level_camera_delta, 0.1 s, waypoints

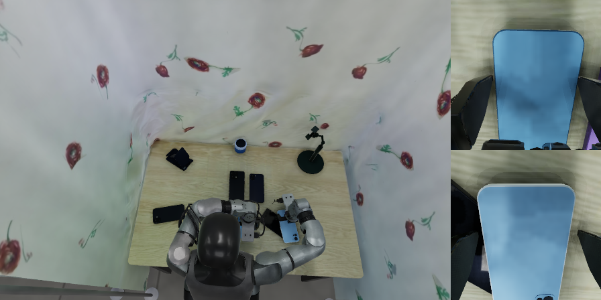R 293 1186 310, 0 100 8, 99 -1 11, 81. L 107 1188 267, -2 98 -19, -100 -1 5, 70. Camera 1206, 1 87 48, 100 -1 0

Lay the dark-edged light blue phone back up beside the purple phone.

R500500500499499500501 L501500500500500500511
